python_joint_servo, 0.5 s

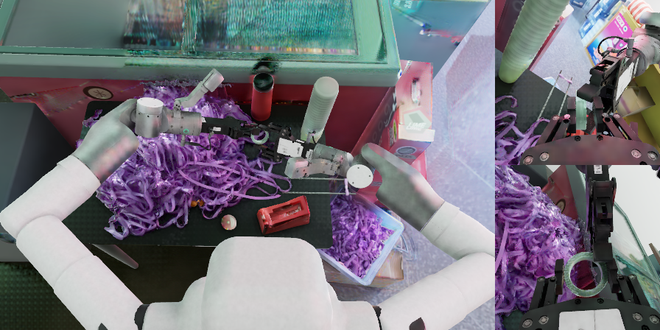R joints 64 60 -80 -107 21 -17 11, 454 -19 250, 39 91 -12, 61 -16 77, 43. L joints -83 48 91 -86 -102 31 -40, 470 5 265, 8 -96 -28, -79 -23 57, 18. Camera -18 34 1106, 42 -2 -91, 0 -100 2
right.servo_j([1.117, 1.047, -1.399, -1.872, 0.375, -0.298, 0.196])
right.gripper.move(0.043)
left.servo_j([-1.454, 0.842, 1.583, -1.503, -1.774, 0.540, -0.694])
left.gripper.move(0.018)

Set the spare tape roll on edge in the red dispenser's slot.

right.servo_j([1.117, 1.047, -1.399, -1.874, 0.375, -0.302, 0.197])
right.gripper.move(0.062)
left.servo_j([-1.449, 0.840, 1.585, -1.499, -1.768, 0.535, -0.695])
left.gripper.move(0.000)
